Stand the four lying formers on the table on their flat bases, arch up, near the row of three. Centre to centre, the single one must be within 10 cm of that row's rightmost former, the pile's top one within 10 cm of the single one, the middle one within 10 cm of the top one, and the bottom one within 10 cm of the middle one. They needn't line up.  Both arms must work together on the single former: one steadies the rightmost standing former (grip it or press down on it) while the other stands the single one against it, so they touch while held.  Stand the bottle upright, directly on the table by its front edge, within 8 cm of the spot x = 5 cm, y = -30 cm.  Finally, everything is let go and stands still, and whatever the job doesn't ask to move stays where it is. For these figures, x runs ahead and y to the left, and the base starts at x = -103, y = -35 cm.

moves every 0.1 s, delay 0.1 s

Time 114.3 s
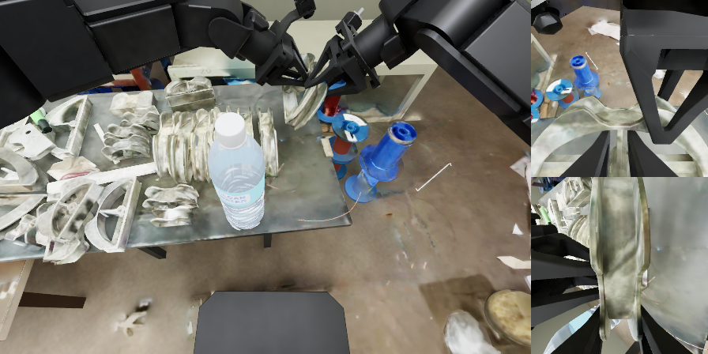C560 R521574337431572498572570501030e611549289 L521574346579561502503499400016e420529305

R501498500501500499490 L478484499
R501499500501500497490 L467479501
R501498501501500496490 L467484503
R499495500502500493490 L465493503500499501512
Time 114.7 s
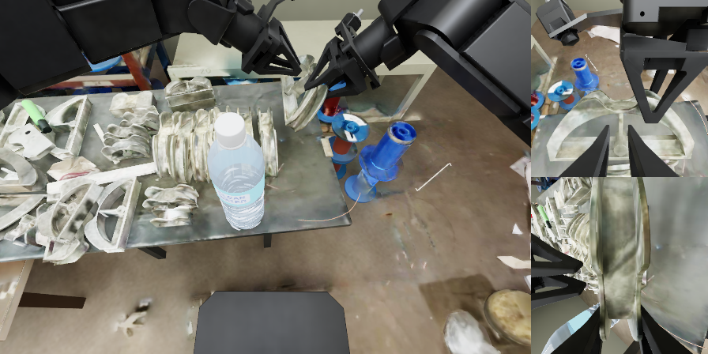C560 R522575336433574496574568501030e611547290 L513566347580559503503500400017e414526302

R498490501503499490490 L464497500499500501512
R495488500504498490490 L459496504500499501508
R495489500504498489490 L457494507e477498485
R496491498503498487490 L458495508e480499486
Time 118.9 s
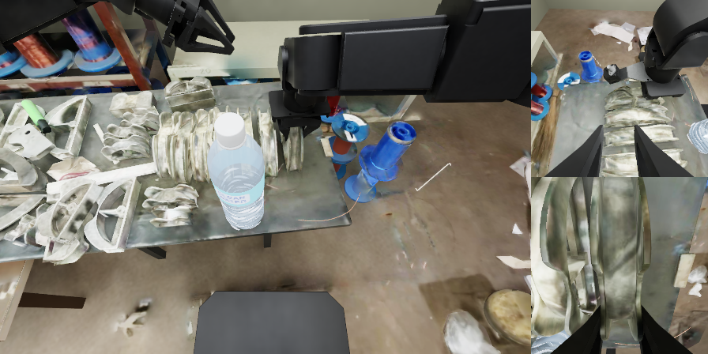C560 R516598330501600500599499511030e579526311 L487559349580560502502500400029e400521293

hold
hold
R500500500500500500514
R500500500500500500511
R500500500500500500510
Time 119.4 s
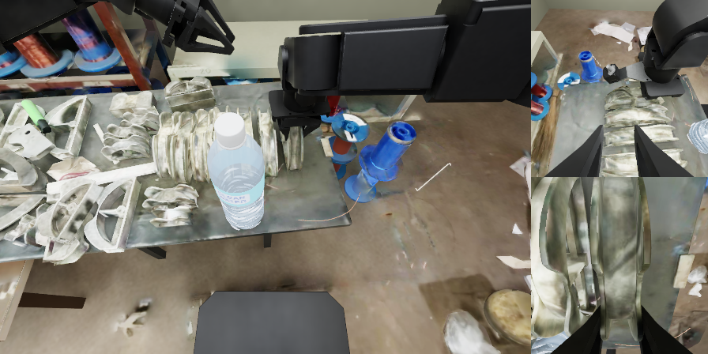C560 R516598331501600501599499511034e579526311 L487559349580560502502500400029e400521293

hold
hold
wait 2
R500492499
R500485499
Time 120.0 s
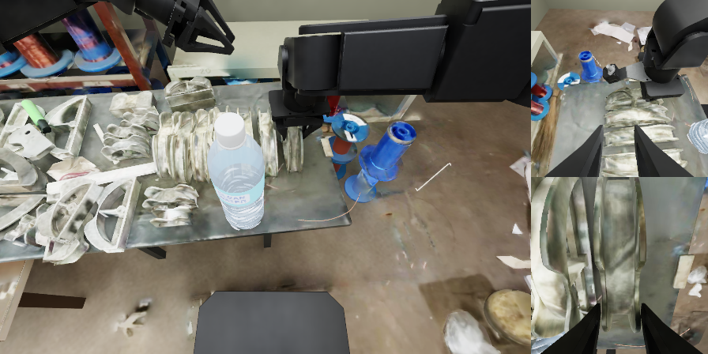C560 R516598331501600501599499511039e579524311 L487559349580560502502500400029e400521293

R504468497
R507452496
R513444494
R521447492
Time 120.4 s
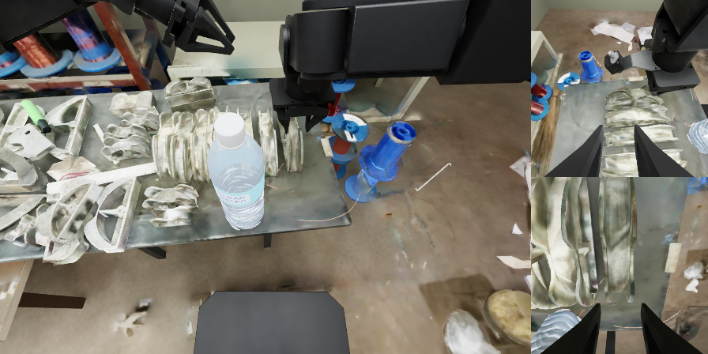C560 R517588329502600499599498511039e580518311 L487559349580560502502500400029e400521293

R519462491
R513473493
R506486494
R504492497
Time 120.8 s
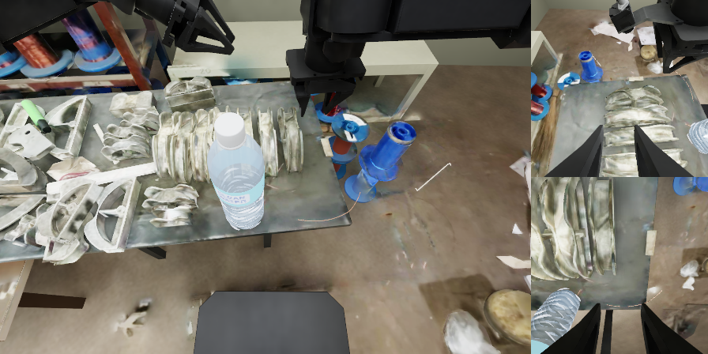C560 R522576326502600500599498511039e586509308 L487559349580560502502500400029e400521293

R503494500
R504494500
R504494500
R502495501
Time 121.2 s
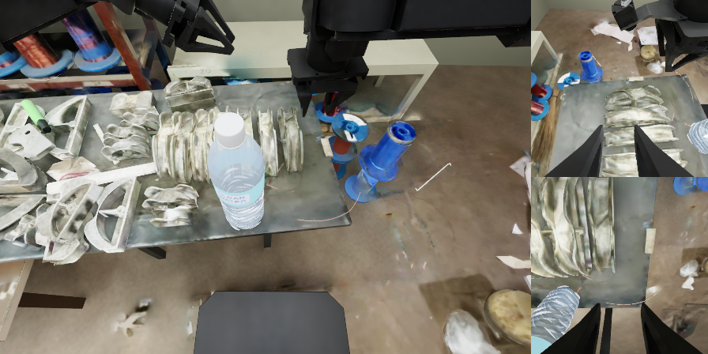C560 R523575326501600500599499511039e587508308 L487559349580560502502500400029e400521293

R500497500
hold
hold
hold
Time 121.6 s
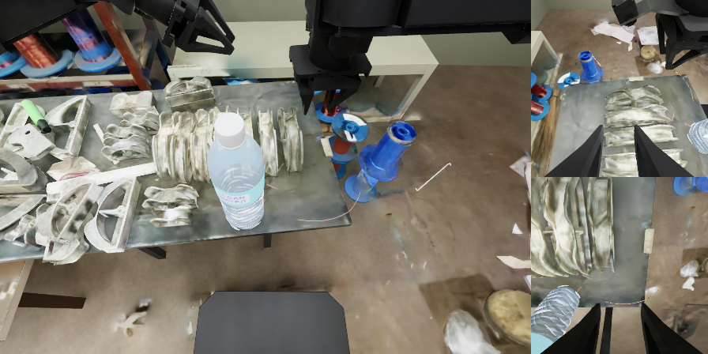C560 R523574326501600501599499511039e588507308 L487559349580560502502500400029e400521293

hold
hold
hold
hold
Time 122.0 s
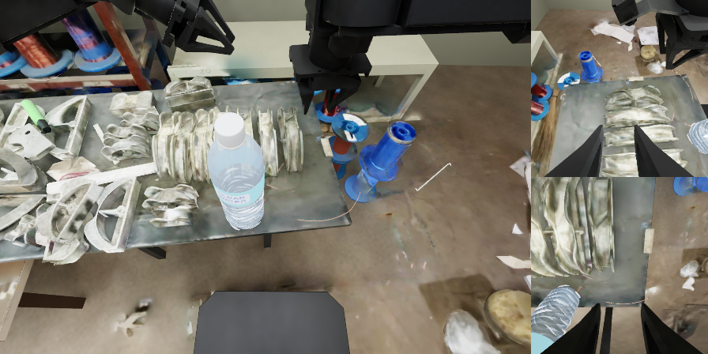C560 R523574326501600501599499511039e588507308 L487559349580560502502500400029e400521293

hold
hold
hold
hold
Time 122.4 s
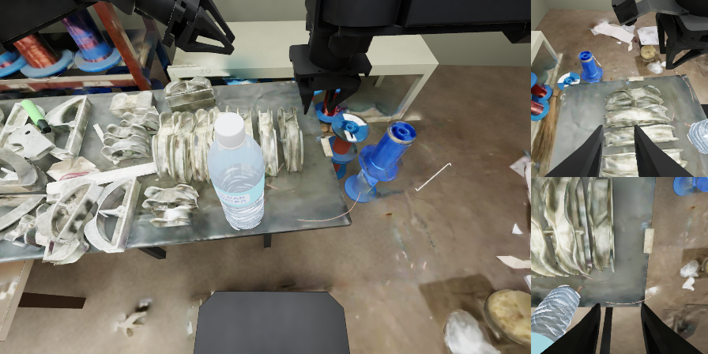C560 R523574326501600501599499511039e588507308 L487559349580560502502500400029e400521293

hold
hold
hold
hold
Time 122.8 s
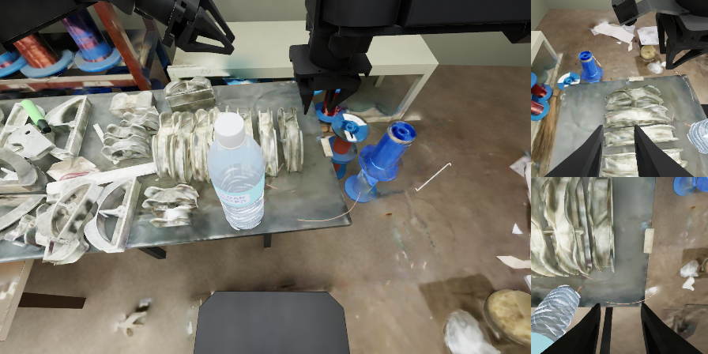C560 R523574326501600501599499511039e588507308 L487559349580560502502500400029e400521293

done
